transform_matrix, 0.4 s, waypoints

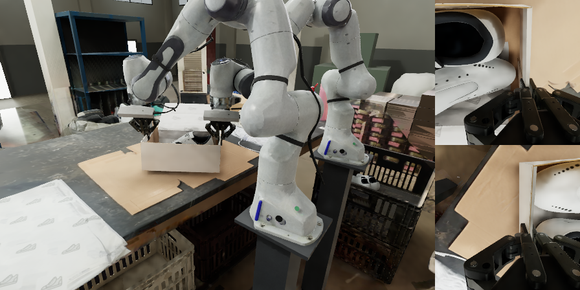R 353 136 116, 8 -10 -99, 81 58 1, 5. L 613 323 130, 11 -15 -98, 81 59 0, 5. Camera -290 937 540, 58 -71 -39, -77 -64 1
right matrix: -0.576 0.813 0.081 0.353 0.807 0.582 -0.104 0.136 -0.132 0.005 -0.991 0.116; gripper: 0.005
left matrix: -0.580 0.807 0.109 0.613 0.794 0.590 -0.149 0.323 -0.184 0.000 -0.983 0.130; gripper: 0.005

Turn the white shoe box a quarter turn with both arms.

right matrix: -0.338 0.940 0.050 0.340 0.928 0.342 -0.147 0.168 -0.155 -0.003 -0.988 0.115; gripper: 0.000
left matrix: -0.338 0.939 0.059 0.642 0.925 0.343 -0.165 0.268 -0.175 -0.001 -0.985 0.118; gripper: 0.000
